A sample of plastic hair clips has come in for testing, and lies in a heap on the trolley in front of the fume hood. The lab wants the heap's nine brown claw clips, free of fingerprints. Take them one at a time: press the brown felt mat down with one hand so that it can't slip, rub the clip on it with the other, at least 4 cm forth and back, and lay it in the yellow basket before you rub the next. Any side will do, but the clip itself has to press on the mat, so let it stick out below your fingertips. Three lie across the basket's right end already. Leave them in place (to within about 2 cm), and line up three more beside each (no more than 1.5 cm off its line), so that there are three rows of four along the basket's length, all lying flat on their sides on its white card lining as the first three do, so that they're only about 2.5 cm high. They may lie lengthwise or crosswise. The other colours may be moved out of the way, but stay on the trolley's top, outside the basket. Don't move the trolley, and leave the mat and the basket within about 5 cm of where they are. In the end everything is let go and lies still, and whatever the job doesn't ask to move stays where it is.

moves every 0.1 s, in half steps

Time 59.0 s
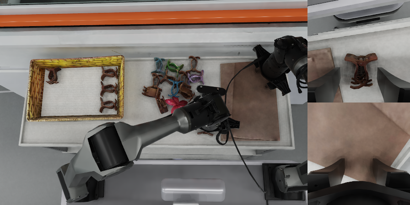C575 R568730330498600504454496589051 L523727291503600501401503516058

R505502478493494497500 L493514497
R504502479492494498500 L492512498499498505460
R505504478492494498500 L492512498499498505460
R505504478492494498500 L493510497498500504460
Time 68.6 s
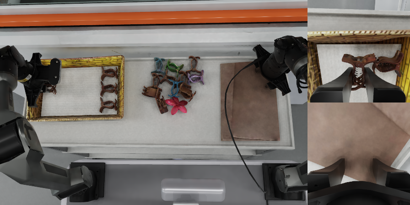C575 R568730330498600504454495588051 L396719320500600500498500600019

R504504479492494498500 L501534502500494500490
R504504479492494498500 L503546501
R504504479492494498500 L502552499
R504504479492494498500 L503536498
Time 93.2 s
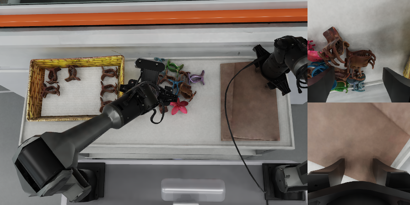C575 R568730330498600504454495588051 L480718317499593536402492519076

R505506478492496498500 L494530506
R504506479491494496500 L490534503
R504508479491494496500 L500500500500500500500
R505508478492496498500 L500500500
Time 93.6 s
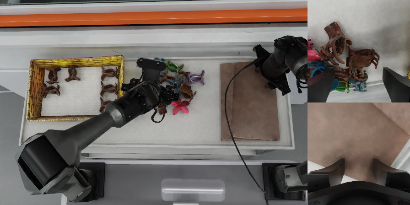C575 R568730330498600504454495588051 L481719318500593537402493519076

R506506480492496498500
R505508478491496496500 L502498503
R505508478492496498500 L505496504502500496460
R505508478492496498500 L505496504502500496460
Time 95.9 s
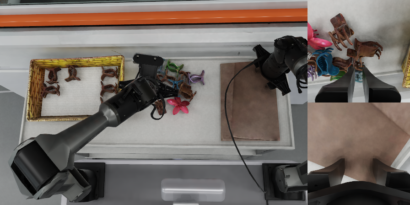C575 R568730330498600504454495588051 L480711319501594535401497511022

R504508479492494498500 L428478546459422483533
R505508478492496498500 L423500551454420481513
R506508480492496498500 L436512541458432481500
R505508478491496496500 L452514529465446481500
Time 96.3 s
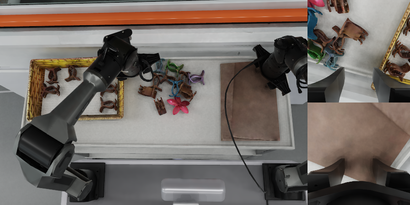C575 R568730330498600504454495588051 L468708330501599517405507469044

R505508478491494496500 L473510509477468488500
R505508478492496498500 L491508496485484495500
R505508478492496498500 L502508487489494497500
R505508478491496496500 L503508486490496499500
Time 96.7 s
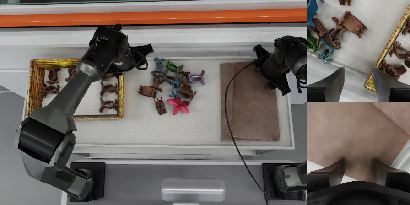C575 R568730330498600504454495588051 L466708332504599512409508460044

R505508478491496496500 L502508485493498500500
R505508478492496498500 L502508485493498500500
R506508480492496498500 L502506487493498500500
R505508478491496496500 L500506488494498501500
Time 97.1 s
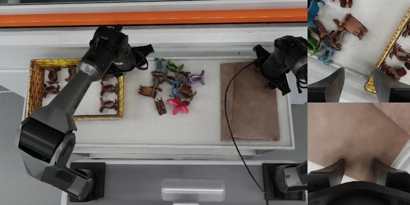C575 R568730330498600504454495588051 L466709331504599511409508459044

R505508478492496498500 L500504493
R505508478492496498500
R505508478491496496500
R504508479491494496500
R505508478492496498500
R506508480492496498500 L518500480500504500500
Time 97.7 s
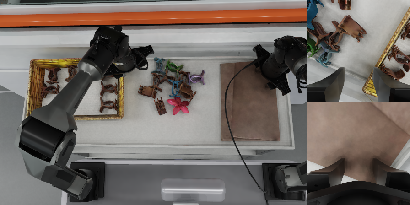C575 R568730330498600504454495588051 L466709330504600509409507458044

R505508478491496496500 L536500459499506498500
R505506478491496496500 L562498429499510498500
R505506478492496498500 L580494409499512498500
R505508478492496498500 L585498404497512499500
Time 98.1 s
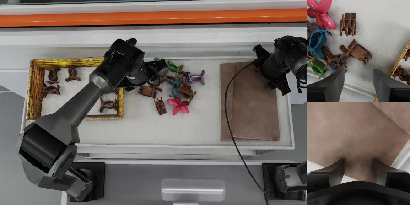C575 R568730330498600504454495588051 L477710318504600507407506464044

R505506478491496496500 L581504406496510500500
R505506478492496498500 L551522438492506502500
R505506478492496498500 L524538467491502505500
R505506478491496496500 L507532489493500504500
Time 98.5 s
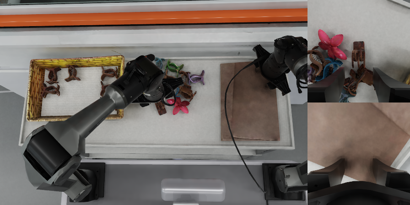C575 R568730330498600504454495588051 L485713309502600503405503468044

R505506478491496496500 L500522496
R505506478492496498500 L502510499
R506506480492496498500 L502506499
R505506478491496496500 L502506499
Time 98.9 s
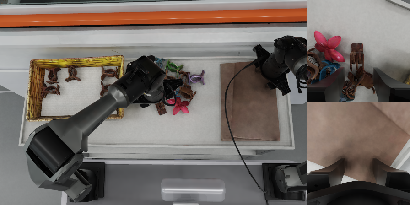C575 R568730330498600504454495588051 L485714308501600502406501467044

R505506478491496496500 L502506499
R505506478492496498500 L502506499
R505506478492496498500 L502504499
R505506478491496496500
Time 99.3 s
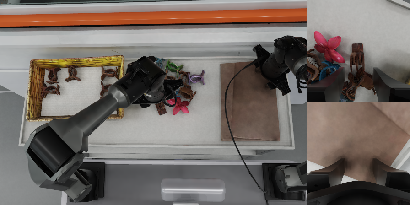C575 R568730330498600504454495588051 L485715308501600502405502467044

R505506478491496496500
R505506478492496498500
R506504480492496498500 L500512500
R506504480491496496500 L500522500
R505506478491496496500 L501530502
R505504478492496498500 L501534502
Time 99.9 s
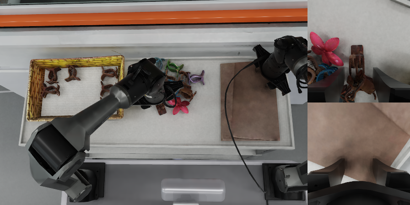C575 R568730330498600504454495588051 L485718308501600501406501467044

R505504478492496498500 L501534502
R505504478492496498500 L501532502
R505504478491496496500 L502530503
R505504478491496496500 L504530502
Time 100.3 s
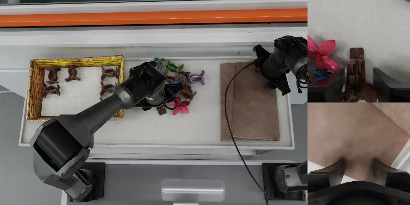C575 R568730330498600504454495588051 L485723308501600501406501467044

R505504478492496498500 L503520501
R505504478492496498500 L500508500
R505504478491496496500
R505504478491496496500
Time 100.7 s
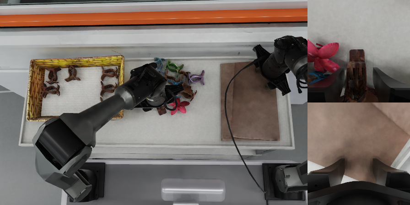C575 R568730330498600504454495588051 L485726308501600501406501467044

R505504478492496498500 L500498500500500500460
R505504478492496498500 L500498500500500500460
R505504478491496496500 L501498502502500499472
R505504478491496496500 L500498500500500500476
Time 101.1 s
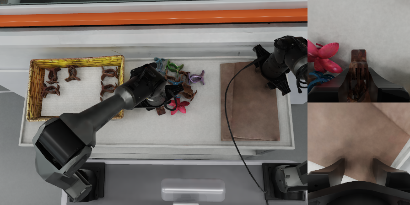C575 R568730330498600504454495588051 L485726308501600501406501467025

R505504478492496498500 L500498500500500500476
R505504478492496498500 L500498500500500500476
R505504478491496496500
R505504478491496496500
R505502478492496498500
R505502478492496498500
R505502478491496496500
R505502478491496496500
R505502478492496498500
R505502478492496498500
R506502480491496496500 L501474502505500497490
R505502478491496496500 L501448502509500492490
R505502478492496498500 L501424502513500490490
R505502478492496498500 L499414498513500490490
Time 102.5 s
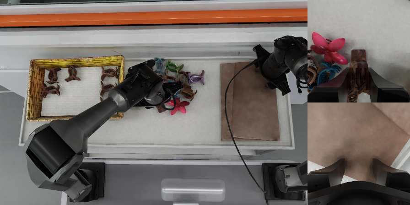C575 R568730330498600504454495588051 L486718309506600507406508467025

R505502478491496496500 L498412497511500491490
R505502478491496496500 L496414498511502491490
R505502478492496498500 L508424490509506492490
R505502478492496498500 L519436481509512495490
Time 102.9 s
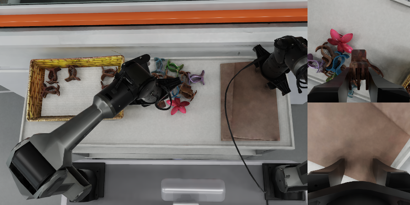C575 R568730330498600504454495588051 L486704308511599512406515469025

R505502478491496496500 L554490453499526503490
R505502478491496496500 L581540432493538511490
R505502478492496498500 L597574420488544519490
R505502478492496498500 L602586417487546522490
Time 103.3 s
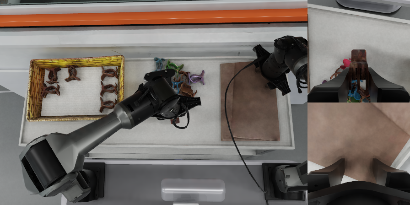C575 R568730330498600504454495588051 L499709296507600506401508488025

R505502478491496496500 L586572434490538518490
R505502478491496496500 L567556448492530514490
R505502478492496498500 L537530473497518507490
R505502478492496498500 L516514488499510503490
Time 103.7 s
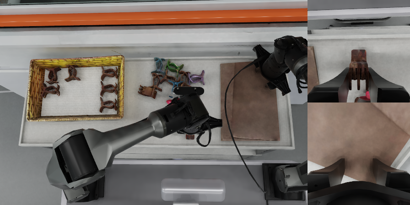C575 R568730330498600504454495588051 L509718288501600501400501503025

R505502478491496496500 L503502498
R505502478491496496500
R505502478492496498500
R505502478492496498500
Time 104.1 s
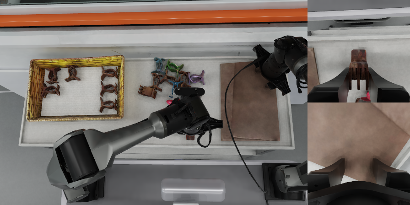C575 R568730330498600504454495588051 L510718287501600501400501504025

R505502478491496496500
R505502478491496496500
R505502478492496498500
R505502478492496498500
R505502478491496496500 L507500503511514507490
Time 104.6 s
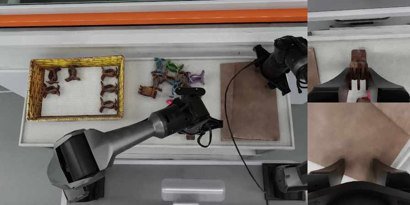C575 R568730330498600504454495588051 L510718287501600501400501505025

R505502478491496496500 L510502505520528514490
R505502478492496498500 L514502508533546520490
R505502478492496498500 L512502512539554526490
R505502478491496496500 L512498516543560528490
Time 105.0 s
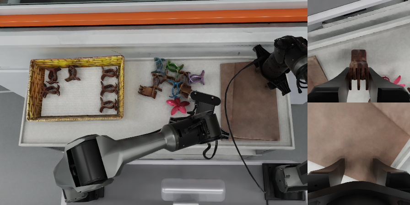C575 R568730330498600504454495588051 L514719287495598518405490529025

R505502478491496496500 L513496518543560528490
R505502478492496498500 L512494521544560530490
R505502478492496498500 L513494522545560531490
R505502478491496496500 L513492522548560532490
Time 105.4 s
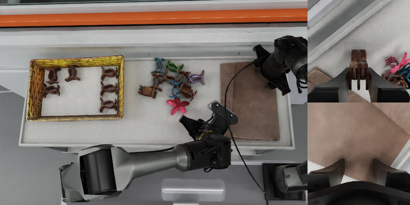C575 R568730330498600504454495588051 L518720288492591540423468556025

R505502478491496496500 L515490524549560534490
R505502478492496498500 L513488525550558535490
R505502478492496498500 L514488527551558537490
R505502478491496496500 L516492526549556531490
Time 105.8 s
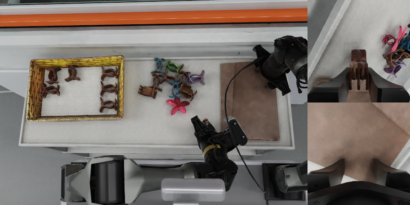C575 R568730330498600504454495588051 L521721289494578562452443567025

R505502478491496496500 L516494526546554526490
R505502478492496498500 L512504523534536517490
R505502478492496498500 L505514520524520509490
R505502478491496496500 L500506519516508504490
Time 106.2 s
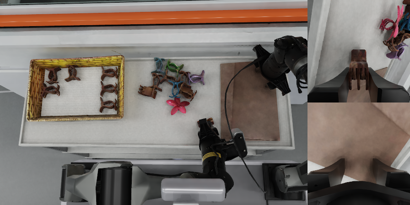C575 R568730330498600504454495588051 L523724290501569572471432567025

R505502478491496496500 L494496518513502502490
R505502478492496498500 L493496516510500501490
R505502478492496498500 L492498514508500502490
R505502478491496496500 L492498514508500502521
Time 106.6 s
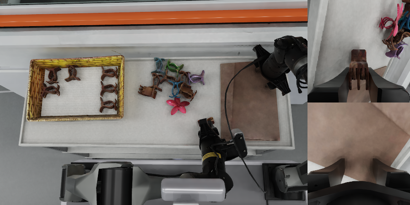C575 R568730330498600504454495588051 L523724291502568573471431566027

R505502478491496496500 L492496514508500502521
R505502478492496498500 L491496512508500502517
R505502478492496498500 L495488510507500500500
R505502478491496496500 L498486508
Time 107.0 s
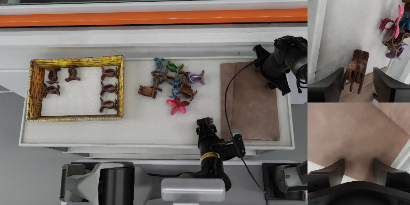C575 R568730330498600504454495588051 L523725292502567574472429565045

R505502478491496496500 L499486505
R505502478492496498500 L496490505
R505502478492496498500 L497490502
R505502478491496496500 L497490502
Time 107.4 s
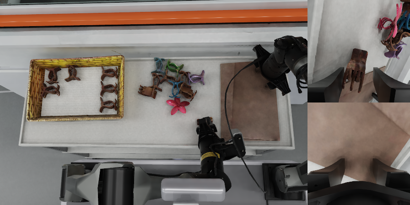C575 R568730330498600504454495588051 L523725292502566575472429564045

R505502478491496496500 L498480489497490495500
R505502478492496498500 L500472477492482491500
R505502478492496498500 L505476481476458472514
R505502478491496496500 L508488486462438457514
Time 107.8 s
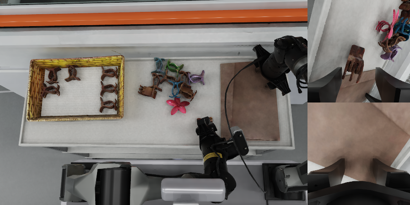C575 R568730330498600504454495588051 L523721290498571571457435563055

R505502478491496496500 L510498497453422446506
R505502478492496498500 L509504506451414443500
R505502478492496498500 L509506506452410445500
R505502478491496496500 L512508504452410445500
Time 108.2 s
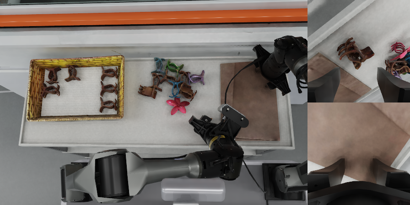C575 R568730330498600504454495588051 L524720291493587549415469543058

R505502478491496496500 L515508502453410449500
R505502478492496498500 L520510502452412452500
R505502478492496498500 L522508498459428459500
R505502478491496496500 L523510495464442468500
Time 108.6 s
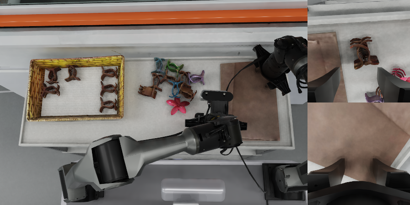C575 R568730330498600504454495588051 L524720293496596527400495501058

R505502478491496496500 L524508493477468477500
R505502478492496498500 L523508491485484483500
R505502478492496498500 L523506491493496488500
R505502478491496496500 L524504493494498490500
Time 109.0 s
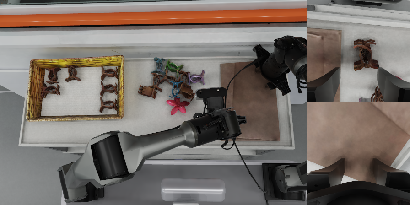C575 R568730330498600504454495588051 L524721293497598521400499491058

R505502478491496496500 L524504493494498490500
R505502478492496498500 L524504493494500490500
R505502478492496498500 L520504495497500490500
R505502478491496496500 L518502499498500492500
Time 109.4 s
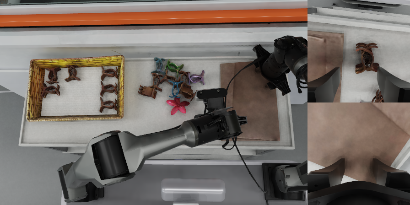C575 R568730330498600504454495588051 L526721292498598519401500490058

R505502478491496496500 L513500499499502494500
R505502478492496498500 L507500500
R505504478492496498500 L503500501
R505504478491496496500
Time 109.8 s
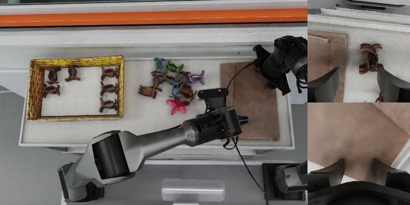C575 R568730330498600504454495588051 L527721292500598518400502490058

R505504478491496496500
R505504478492496498500
R505504478492496498500
R505504478491496496500 L479506489499484503500
R505504478491496496500 L459510478498470504500
R505504478492496498500 L464506480499474503500
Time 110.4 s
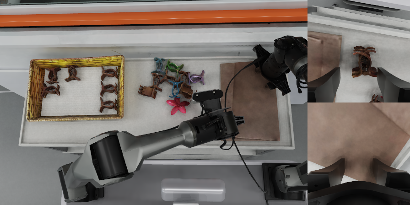C575 R568730330498600504454495588051 L523723291497598517402500482058

R505504478492496498500 L481498488500484500500
R505504478491496496500 L496510498
R505504478491496496500 L500524500
R505504478492496498500 L499536503
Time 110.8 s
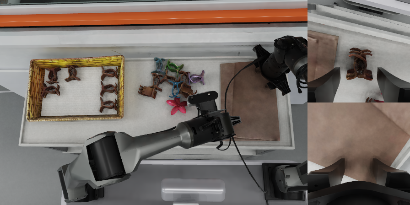C575 R568730330498600504454495588051 L522724290498599517402502478058

R505504478492496498500 L498542504
R505504478491496496500 L497532502
R505504478491496496500 L495520503
R505504478492496498500 L495508503
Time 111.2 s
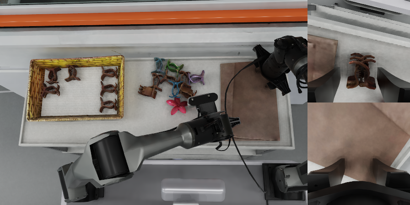C575 R568730330498600504454495588051 L523728290499599517402502479058

R505504478492496498500 L494506501
R505504478491496496500 L494506501502498503460
R505504478491496496500 L494506501502498503460
R505504478492496498500 L496504500502500503460
